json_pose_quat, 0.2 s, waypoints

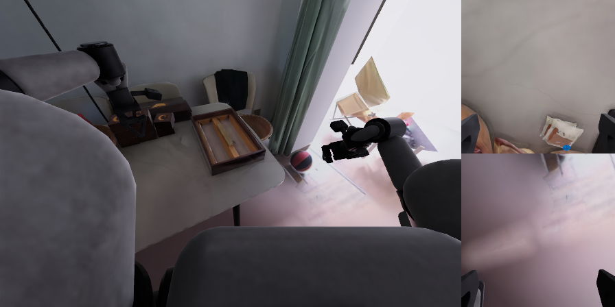R 491 -358 89, 45 -16 -88, 7 -97 22, 89. L 492 379 227, 0 0 -100, -79 -62 -1, 89. Base. Camera 61 62 543, 70 0 -72, 0 -100 0
{"right": {"position": [0.491, -0.358, 0.089], "rotation": [0.098, 0.967, 0.060, 0.227], "gripper": 0.089}, "left": {"position": [0.492, 0.379, 0.227], "rotation": [0.003, -0.899, 0.437, -0.001], "gripper": 0.089}, "base": [0.000, 0.000, 0.000]}

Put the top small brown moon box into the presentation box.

{"left": {"position": [0.492, 0.380, 0.228], "rotation": [0.004, -0.899, 0.437, -0.001]}, "base": [0.008, 0.006, -0.015]}
